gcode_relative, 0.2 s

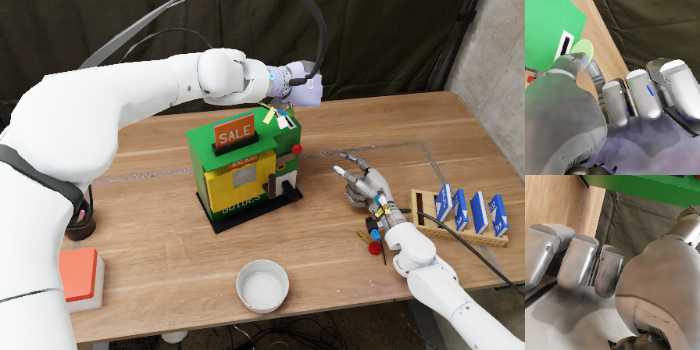R 641 -208 116, 53 85 7, -75 42 52, 95, tips -76 -106 229, -77 -221 229, -30 -142 132, -9 -145 129, 10 -152 121. L 695 -92 290, 70 11 -71, 25 -96 10, 0, tips -48 168 209, -49 176 211, -24 157 120, -4 160 116, 15 165 107. Camera 35 94 876, 62 -11 -77, -18 -98 0

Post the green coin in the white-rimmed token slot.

T2 G91 G1 X-0.1 Y0.9 Z-5.4 A0.0 B0.0 C0.9 S0.0
